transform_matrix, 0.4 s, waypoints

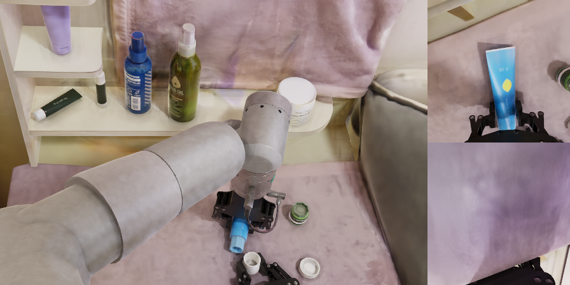R 393 53 10, 91 41 -7, -41 91 0, 25. L 467 65 21, 11 -3 -99, -26 -97 0, 29. Camera -5 206 809, 62 -10 -78, -5 -99 9
right matrix: -0.061 -0.412 0.909 0.393 -0.028 0.911 0.411 0.053 -0.998 0.000 -0.067 0.010; gripper: 0.025
left matrix: 0.960 -0.255 0.112 0.467 -0.254 -0.967 -0.028 0.065 0.115 -0.002 -0.993 0.021; gripper: 0.029

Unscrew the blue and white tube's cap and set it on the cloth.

right matrix: -0.061 -0.415 0.908 0.393 -0.027 0.910 0.414 0.053 -0.998 0.000 -0.067 0.010; gripper: 0.001
left matrix: 0.959 -0.260 0.113 0.467 -0.259 -0.965 -0.027 0.065 0.116 -0.003 -0.993 0.016; gripper: 0.000
